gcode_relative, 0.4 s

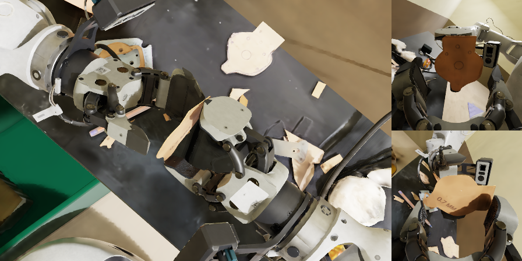R 336 91 195, -5 100 4, 65 0 76, 92. L 334 108 199, 19 -96 23, -76 0 65, 92. Camera 255 6 774, 15 14 -98, 67 -75 0

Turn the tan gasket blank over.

T1 G91 G1 X0.0 Y0.0 Z0.0 A0.0 B0.0 C0.0 S80.0
T2 G91 G1 X-0.3 Y-5.0 Z-0.3 A0.1 B0.0 C-0.2 S60.0
